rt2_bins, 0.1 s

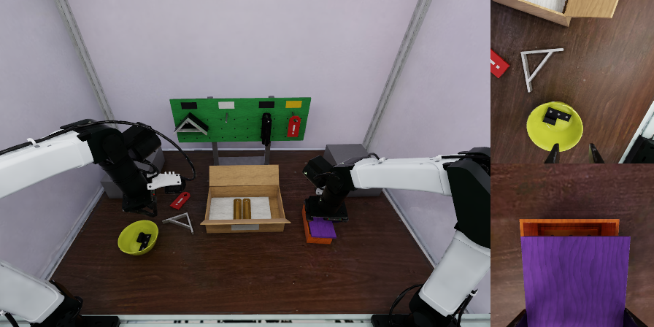R 291 -242 62, 21 -3 -98, -7 -100 1, 73. L 228 243 188, 8 -16 -98, -95 -32 -2, 24. Camera -162 2 664, 77 0 -63, 0 -100 0

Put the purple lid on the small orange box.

0 128 129 128 128 128 128 169 128 128 128 128 128 128 190
